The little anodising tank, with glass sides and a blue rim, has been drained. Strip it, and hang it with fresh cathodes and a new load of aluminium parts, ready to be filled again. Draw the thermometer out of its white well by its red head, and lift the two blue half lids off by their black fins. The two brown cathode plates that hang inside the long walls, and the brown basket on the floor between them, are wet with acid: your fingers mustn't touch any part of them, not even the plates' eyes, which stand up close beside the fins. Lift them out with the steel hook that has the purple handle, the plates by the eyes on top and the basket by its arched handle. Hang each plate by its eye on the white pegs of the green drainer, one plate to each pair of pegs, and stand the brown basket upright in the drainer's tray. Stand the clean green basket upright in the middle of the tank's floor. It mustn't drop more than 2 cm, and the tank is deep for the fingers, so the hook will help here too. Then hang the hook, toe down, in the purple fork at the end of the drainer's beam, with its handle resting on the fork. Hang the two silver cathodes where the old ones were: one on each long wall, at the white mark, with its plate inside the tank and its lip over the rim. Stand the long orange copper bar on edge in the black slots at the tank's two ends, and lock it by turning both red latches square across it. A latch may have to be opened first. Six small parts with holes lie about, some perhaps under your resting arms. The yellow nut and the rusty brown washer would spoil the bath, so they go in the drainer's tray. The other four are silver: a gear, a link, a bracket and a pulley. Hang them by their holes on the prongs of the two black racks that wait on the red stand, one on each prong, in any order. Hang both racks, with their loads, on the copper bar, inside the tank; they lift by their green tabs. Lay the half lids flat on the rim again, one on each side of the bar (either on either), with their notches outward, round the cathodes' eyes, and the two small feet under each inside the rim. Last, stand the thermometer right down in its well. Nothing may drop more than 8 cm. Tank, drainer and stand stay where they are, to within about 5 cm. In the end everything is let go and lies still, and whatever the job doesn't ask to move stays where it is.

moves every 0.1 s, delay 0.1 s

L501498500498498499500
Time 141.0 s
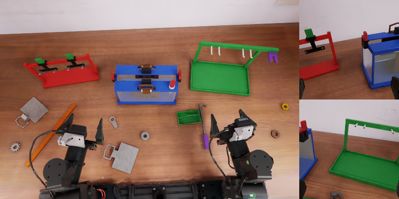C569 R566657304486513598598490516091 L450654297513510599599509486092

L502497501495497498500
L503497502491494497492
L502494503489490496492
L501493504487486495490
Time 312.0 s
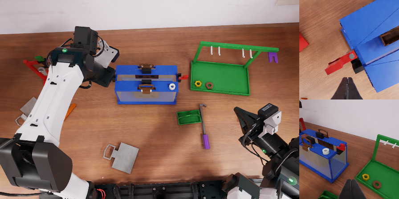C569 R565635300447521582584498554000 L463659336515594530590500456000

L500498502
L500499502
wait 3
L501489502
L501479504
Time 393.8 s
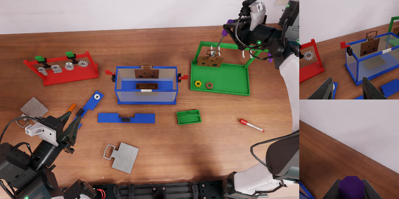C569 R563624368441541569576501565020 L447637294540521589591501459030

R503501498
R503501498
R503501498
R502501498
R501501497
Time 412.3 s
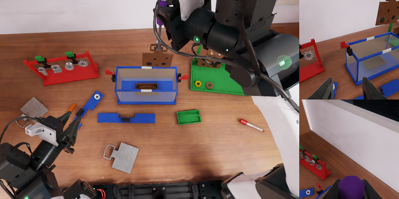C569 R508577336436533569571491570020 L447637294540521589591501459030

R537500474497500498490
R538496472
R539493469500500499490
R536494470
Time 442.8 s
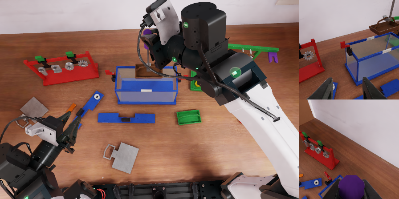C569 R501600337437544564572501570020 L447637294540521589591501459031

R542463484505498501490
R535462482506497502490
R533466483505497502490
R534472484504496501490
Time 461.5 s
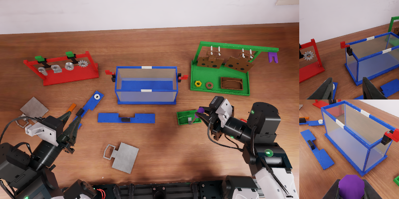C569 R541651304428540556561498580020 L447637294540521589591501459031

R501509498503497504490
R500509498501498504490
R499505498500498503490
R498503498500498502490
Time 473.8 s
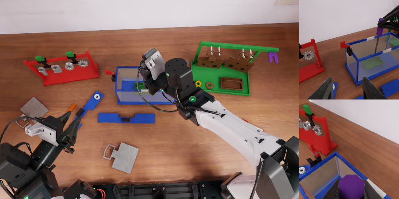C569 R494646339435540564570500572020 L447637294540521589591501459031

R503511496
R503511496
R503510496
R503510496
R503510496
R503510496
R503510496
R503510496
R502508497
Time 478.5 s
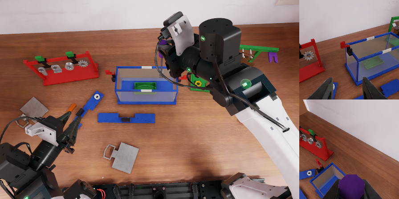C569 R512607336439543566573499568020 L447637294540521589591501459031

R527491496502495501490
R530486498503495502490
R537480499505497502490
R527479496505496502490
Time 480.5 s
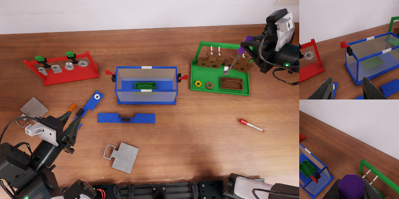C569 R570613342442545569577501564020 L447637294540521589591501459031

R526501504505495501490
R529501505506495501490
R535504506506496501490
R527502505506496501490
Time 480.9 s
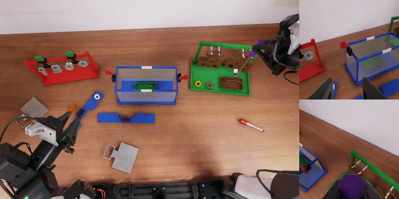C569 R581618343443545568577502564020 L447637294540521589591501459031

R526503505507496501490
R529504505507496501490
R535508506506497501490
R528506506506497501490
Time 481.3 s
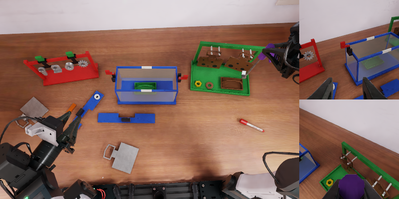C569 R591624344443545569577502563020 L447637294540521589591501459031

R528505506507496500490
R530504505507496501490
R537508507507497501490
R530507506507498501490
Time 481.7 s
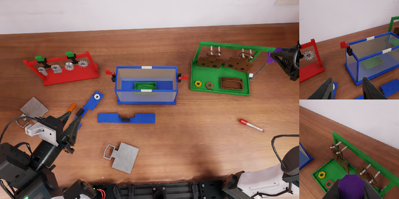C569 R601630344443545568577502563020 L447637294540521589591501459031

R530507506507498500490
R531506506507498501490
R538509507507498501490
R530508506507498501490
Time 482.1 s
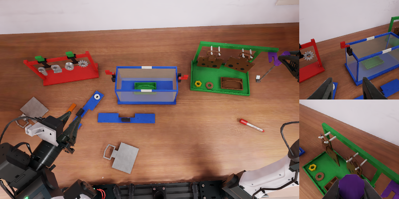C569 R611636345443546569578502563020 L447637294540521589591501459031

R527509511508498500490
R524507515508498500490
R521504515508498501490
R514505517506499502490
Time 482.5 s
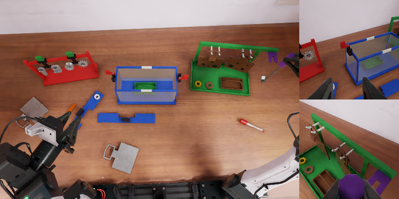C569 R618642349443545569577500564020 L447637294540521589591501459031

R508503518505499502490
R504501519504499503490
R502501517502500504490
R500501516502499504490
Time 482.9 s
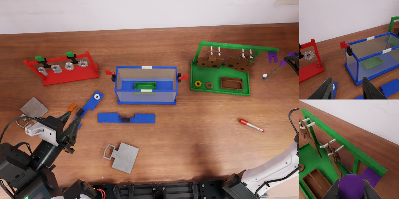C569 R621645352444545570577498563020 L447637294540521589591501459031

R500500515502499504490
R502500515503499503490
R502499513503499503490
R499495508502499503490
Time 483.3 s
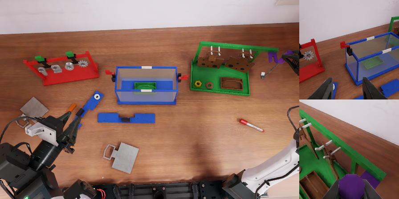C569 R620646355444545570577499563020 L447637294540521589591501459031

R497491503502499503490
R497491503503499502490
R498491503503499502490
R498491503503499502490
R498491503503499502490
R498491503503499502490
R498491503503499502490
R498491503503499502490
R498491503503499502490
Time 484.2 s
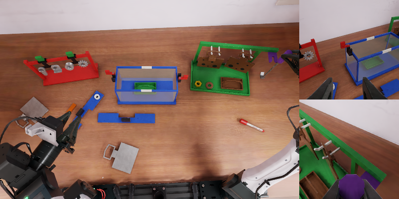C569 R620646355444545570577499563020 L447637294540521589591501459031

R498491503503499502490
R498493502
R499496501
R500498501
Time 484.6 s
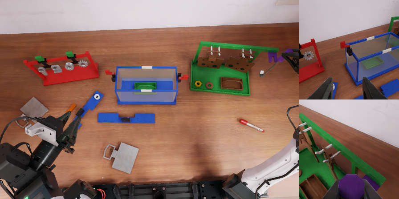C569 R620645356443543570577500564020 L447637294540521589591501459031

R500498501
R500498501
R500498501
hold
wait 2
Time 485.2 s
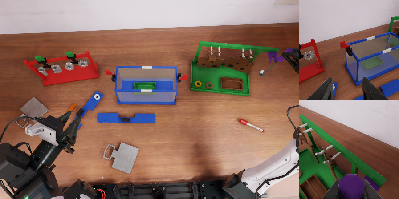C569 R620644356442542570577499564020 L447637294540521589591501459031

hold
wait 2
R502506507
R504511514
R504515518
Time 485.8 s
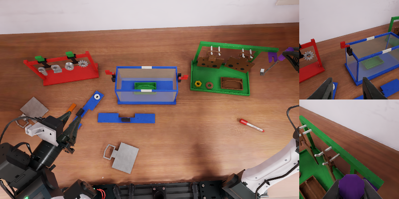C569 R620643358443541571577496564020 L447637294540521589591501459031

R503521518497500502490
R503522517496501502490
R504520517497501501490
R502526509495501502490
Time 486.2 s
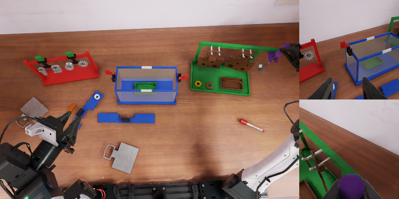C569 R620647364442540571576497565020 L447637294540521589591501459031

R501531502494502503490
R500532499494501503490
R499535498494501502490
R498535497494501502490
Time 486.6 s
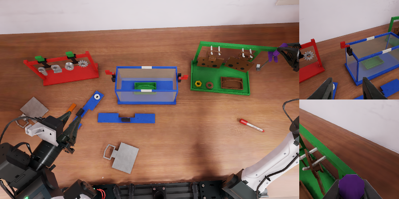C569 R621650365442540571577498564020 L447637294540521589591501459031

R498532497494501502490
R499518497496501501490
R500505497498501499490
R500505497
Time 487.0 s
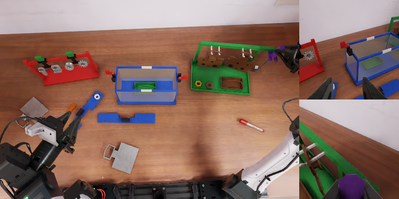C569 R621653365442540571577498564020 L447637294540521589591501459031

R500506497
R500506497
R500506497
R500506497
R500506497
R500506497
R500505497
R499504498
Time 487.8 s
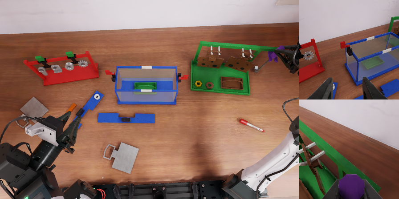C569 R621653365442540571577499564020 L447637294540521589591501459031

R500503498
R500503498
R500503498
R499503498
R500503498
R500503498
R500503498
R499503498
R499503498
R504508498 L501495499499498500500
R508513499497500499490 L502490498498496500500
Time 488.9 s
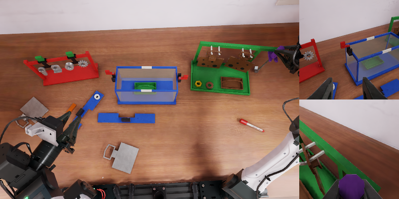C569 R621654365442540571577499564020 L447637294539522589591500460031

R503508499 L502494497493492498505
R499502501499500499490 L502496496490489496505
R499502501499500500525 L500502495486485494507
R500503500499500500525 L497504495484482494505
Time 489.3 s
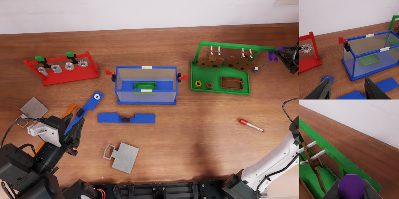C569 R620654365442541570577499564024 L450638292535530589594491466037

R509501494499500500519 L495504496483480493506
R517499487 L492505496483479493500
R524490481502500499500 L490504497486480494507
R533485476504501498500 L489502498489482496505
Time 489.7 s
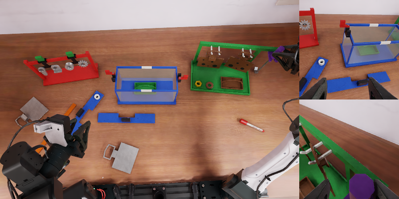C569 R621651361441543568576502565043 L451642290526545586596478482046

R529490480504500499500 L490499499493486498500
R512490481505500498500 L491497499495489498500
R494489479506500499500 L493497499495490498500
R482484471505501501500 L496498499494491498500
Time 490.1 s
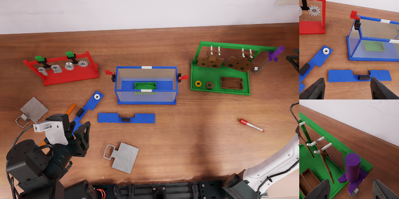C569 R625649354441542569577502564043 L450644289519551584596474494048

R488475477505501499500 L496497500496493498500
R486474479506501499500 L496500499492489496505
R481486479505501501500 L497504497487486494505
R475495475503501504500 L498506496484483493506
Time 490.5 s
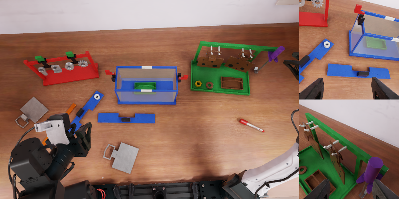C569 R619644348443540572577497564043 L452646288518558579595469501052

R472494475502502505500 L494506496483480493500
R469491474502502505500 L492504497486480494507
R466490471502502506500 L491502499488481495505
R466491470502502506500 L493501499490482495500
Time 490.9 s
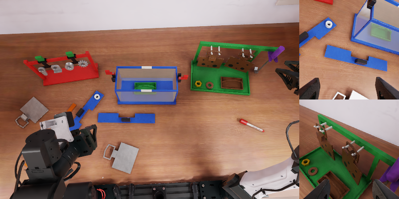C569 R610643339444537574578496562043 L452650286513571569591464521060

R474494478501502506500 L494499500493486497500
R473495478501502506500 L495499500493487497500
R470496476501502506500 L495500499492487497500
R464496472500501507500 L497501499491487496500
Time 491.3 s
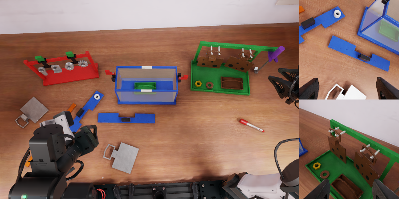C569 R601642331445534576580496560043 L452652285509578561586463535060

R472494479500501506500 L497499500494489497500
R473496479501501506500 L498498500494489497509
R471499477500502507500 L498499499493489497509
R465499472500502508500 L499501499491488496500
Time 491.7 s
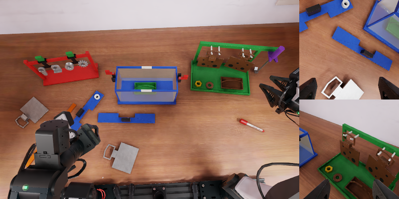C569 R592641323446531578581496558043 L453654284508584554581463546069

R473497479500501507500 L498499500493490497500
R474498478499502507500 L499499500493490497500
R473501477498502506500 L501500499492490496500
R467501472498503506500 L503502498491490495500
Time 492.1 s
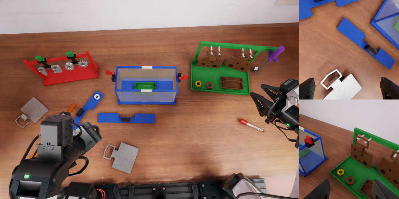C569 R582639315446527580582497557043 L453656282508589545574465557069

R478501482499503505500 L502500500494492496500
R480503483498504505500 L502498501496493497506
R478505481496504507500 L501497501496493497506
R475504478497504506500 L501498500495493497500
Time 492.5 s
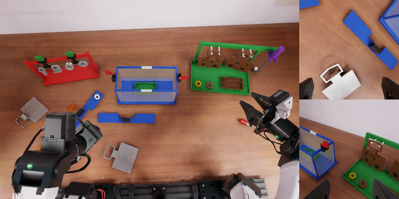C569 R572637307446523581583496556043 L453658282508592538568467565074

R479503481497504505500 L501499500494493496500
R483506485495505506500 L501499500493492496500
R492504492495504505500 L502502498490489494500
R500502498496504504500 L503505497486486493500
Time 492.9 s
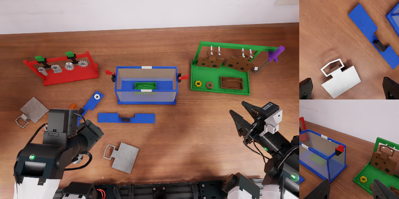C569 R564634300446519582583495556043 L454660280509595529563472572074

R504504502496504503500 L503507497484483492500
R504504502497503502500 L504507497484482491500
R504504502497503501500 L504512493483482492500
R504505502497503501500 L505516490482483492500
